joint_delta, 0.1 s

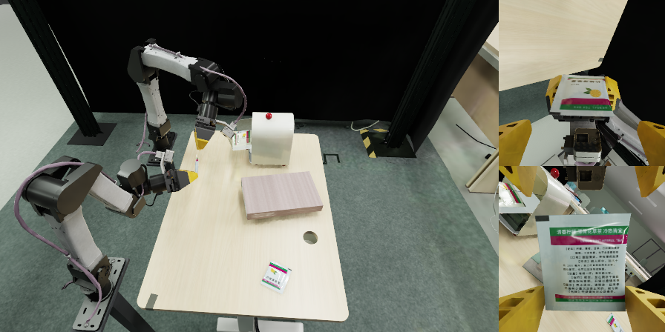R joints 75 100 28 73 54 -45, 225 12 174, 93 36 0, 26 -67 69, 68. L joints -21 92 86 -75 48 -36, 244 83 239, -17 -73 -67, 27 -69 68, 93. Camera 444 -575 836, -5 69 -72, 100 6 0

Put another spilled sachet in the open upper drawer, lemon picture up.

R500500500500500500497 L484494476539496478501
